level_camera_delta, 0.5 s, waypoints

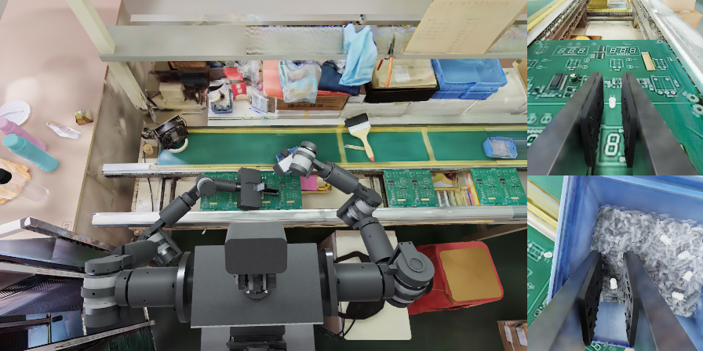R 116 1155 511, -15 96 23, 81 -1 59, 12. L 69 1179 396, 91 40 1, 1 0 -100, 11. Camera 1302, 2 93 37, 100 -2 0

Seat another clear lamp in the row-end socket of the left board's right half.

R501501500500500500488 L500500500500500500499
